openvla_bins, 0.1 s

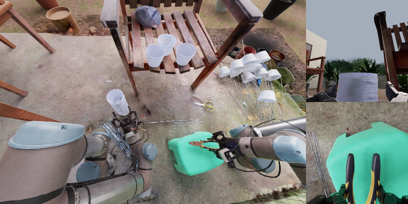R 332 248 570, -33 34 88, -6 92 -38, 56. L -197 40 605, -39 -92 2, 90 -38 20, 88. Camera 844, 3 -38 -93

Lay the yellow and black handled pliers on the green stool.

128 134 125 128 126 123 44 128 128 128 128 128 128 255
